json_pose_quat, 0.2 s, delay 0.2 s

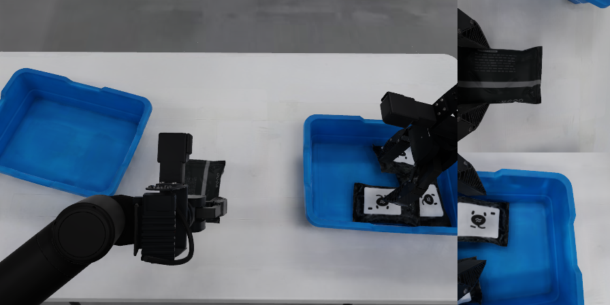R 480 -297 87, -12 32 -94, 99 -4 -14, 84. L 426 51 70, 47 -13 -87, -4 -99 13, 70. Camera 129 -21 845, 46 2 -89, 5 -100 0
{"right": {"position": [0.480, -0.297, 0.087], "rotation": [0.159, -0.718, -0.674, -0.066], "gripper": 0.084}, "left": {"position": [0.426, 0.051, 0.070], "rotation": [0.066, 0.968, -0.003, 0.243], "gripper": 0.070}}

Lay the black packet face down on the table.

{"right": {"position": [0.485, -0.284, 0.090], "rotation": [0.182, -0.742, -0.644, -0.027]}, "left": {"position": [0.426, 0.054, 0.062], "rotation": [0.021, 0.972, -0.010, 0.234], "gripper": 0.029}}
